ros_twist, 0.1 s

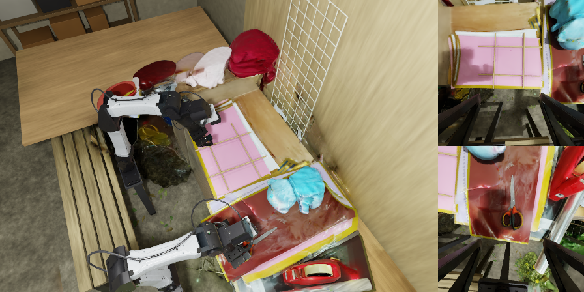R 272 -293 187, 41 5 -91, 11 -99 0, 98. L 349 129 266, 47 -2 -88, -4 -100 0, 97. Camera 107 -501 1195, 24 50 -83, 90 -43 0

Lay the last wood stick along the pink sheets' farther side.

right_twist: {linear: {x: 0.000, y: 0.000, z: 0.000}, angular: {x: 0.00, y: 0.00, z: 0.00}}
right_gripper: {position: 0.098}
left_twist: {linear: {x: 0.001, y: -0.001, z: -0.005}, angular: {x: 0.00, y: 0.00, z: 0.00}}
left_gripper: {position: 0.098}
